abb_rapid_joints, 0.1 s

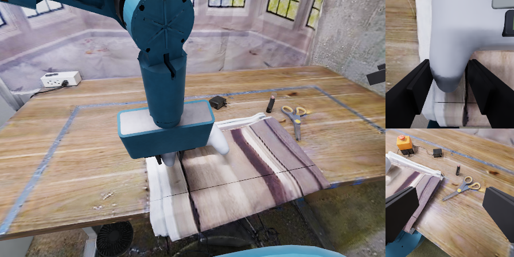R joints 103 38 87 101 -30 50 -29, 354 -473 235, 65 36 -67, 48 -88 0, 72. L joints -69 107 32 -83 30 -64 106, 341 -11 83, 36 2 -93, 6 -100 1, 39. Torso joints 0. Base. Head -10 39. Camera 58 -10 386, 76 -14 -63, -18 -98 0
T_ROB_R: MoveAbsJ [102.7,37.7,87.0,100.8,-30.1,49.7,-29.5], vmax, fine, tool0;
T_ROB_R: g_MoveTo 72.0;
T_ROB_L: MoveAbsJ [-69.3,107.3,31.7,-82.8,30.4,-64.5,106.2], vmax, fine, tool0;
T_ROB_L: g_MoveTo 38.8;
Set_torso [0.2];
Set_base [0.0,0.0,0.0];
Set_head [-10.3,39.0];

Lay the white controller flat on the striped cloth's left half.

T_ROB_L: MoveAbsJ [-70.6,108.6,32.0,-83.6,29.3,-63.9,105.2], vmax, fine, tool0;
T_ROB_L: g_MoveTo 0.0;
Set_base [-0.1,-0.1,0.0];
Set_head [-10.3,38.9];
